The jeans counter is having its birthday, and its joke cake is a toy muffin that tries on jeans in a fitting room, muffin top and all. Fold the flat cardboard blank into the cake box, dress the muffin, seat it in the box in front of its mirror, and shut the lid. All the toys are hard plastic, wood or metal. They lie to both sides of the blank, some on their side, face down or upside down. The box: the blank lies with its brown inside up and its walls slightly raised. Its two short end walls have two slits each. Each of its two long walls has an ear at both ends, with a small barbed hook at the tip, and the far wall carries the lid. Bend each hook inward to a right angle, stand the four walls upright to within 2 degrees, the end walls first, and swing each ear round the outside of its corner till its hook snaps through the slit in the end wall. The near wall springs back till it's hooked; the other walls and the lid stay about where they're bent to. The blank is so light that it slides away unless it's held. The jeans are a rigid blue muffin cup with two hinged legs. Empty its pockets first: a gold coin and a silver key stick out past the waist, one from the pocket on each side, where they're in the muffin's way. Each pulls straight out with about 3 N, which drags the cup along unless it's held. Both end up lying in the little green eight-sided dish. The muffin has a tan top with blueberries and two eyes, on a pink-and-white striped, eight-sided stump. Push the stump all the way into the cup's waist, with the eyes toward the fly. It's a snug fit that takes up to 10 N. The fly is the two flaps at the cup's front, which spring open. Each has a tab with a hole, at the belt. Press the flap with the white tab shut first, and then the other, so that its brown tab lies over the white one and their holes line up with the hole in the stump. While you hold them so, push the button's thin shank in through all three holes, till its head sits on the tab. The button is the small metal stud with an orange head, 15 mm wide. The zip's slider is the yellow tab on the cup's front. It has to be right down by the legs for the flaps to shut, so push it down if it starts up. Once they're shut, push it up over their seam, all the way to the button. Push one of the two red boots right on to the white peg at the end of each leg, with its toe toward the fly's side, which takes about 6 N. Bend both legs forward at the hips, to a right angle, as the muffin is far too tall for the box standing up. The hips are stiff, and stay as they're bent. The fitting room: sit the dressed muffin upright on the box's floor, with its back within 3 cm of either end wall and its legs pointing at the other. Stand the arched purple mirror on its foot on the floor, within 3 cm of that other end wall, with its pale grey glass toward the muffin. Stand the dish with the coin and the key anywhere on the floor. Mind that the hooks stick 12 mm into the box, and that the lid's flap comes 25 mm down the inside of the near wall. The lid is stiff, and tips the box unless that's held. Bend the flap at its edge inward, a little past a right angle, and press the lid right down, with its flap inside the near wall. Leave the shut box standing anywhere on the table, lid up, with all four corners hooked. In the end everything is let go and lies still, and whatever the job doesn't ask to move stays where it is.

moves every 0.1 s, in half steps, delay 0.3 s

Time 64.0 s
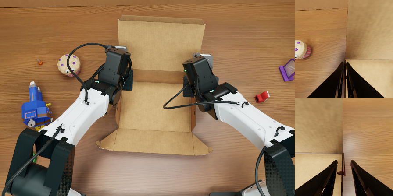C570 R543704335504581558600498496030 L480701342504579561600500494005

R494438511506502505500 L497504498
R490426497506496499500 L497504498
R484420485507488498500 L497504498
R480438463503478490500 L497504498
R471456446498466483500 L497504498
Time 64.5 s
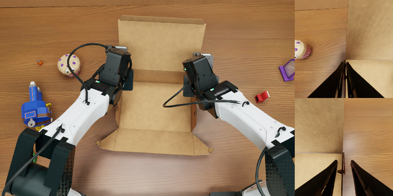C570 R543702334505582557600497496030 L480701342504579561600500494005

R469470437496460479500 L497504498
R472478434495458476500 L497504498
R477484430495456474500 L497504498
R483494425493456472500 L497504498
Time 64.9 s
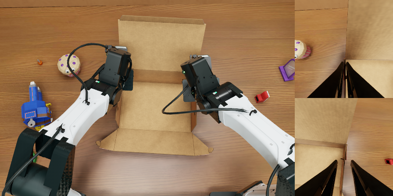C570 R540695327503584554599492507030 L480701342504579561600500494005

R487496428493456472500 L497504498
R488496429494454471500 L497504498
R489496432496454472500 L497504498
R490496433498454473500 L497504498
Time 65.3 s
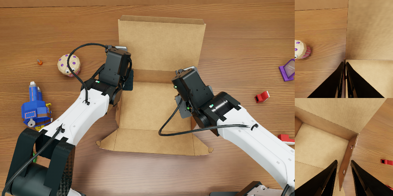C570 R535693315501587549594482530030 L480701342504579561600500494005

R491496436498454473500 L498504499
R492496437498454473500 L498504499
R493500440498454473500 L498504499
R493500440499454474500 L498504499
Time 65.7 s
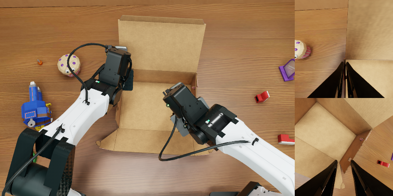C570 R532693304500590545580474553030 L480701342504579561600500494005

R492506444499454474500 L498504499
R492510447500454477500 L498504499
R493518450499454474500 L498504499
R495524449499454474500 L498504499
